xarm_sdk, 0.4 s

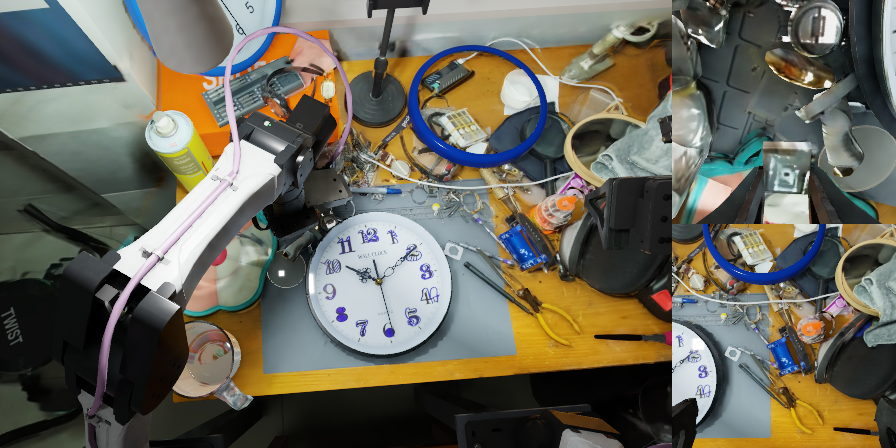R 277 -331 311, 48 0 -88, -1 -100 -1, 90. L 360 59 63, -3 4 -100, -93 -36 1, 22. Camera 146 -1 760, 27 -2 -96, -8 -100 0
right.set_servo_cartesian([277.4, -331.4, 310.9, -179.3, -28.8, -0.9])
right.set_gripper_position(850)
left.set_servo_cartesian([359.8, 58.6, 63.0, 179.2, 3.0, -69.1])
left.set_gripper_position(205)

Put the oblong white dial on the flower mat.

right.set_servo_cartesian([277.4, -331.3, 311.0, -179.3, -28.9, -0.9])
left.set_servo_cartesian([337.0, 102.5, 86.2, 180.6, 1.1, -45.0])
left.set_gripper_position(166)
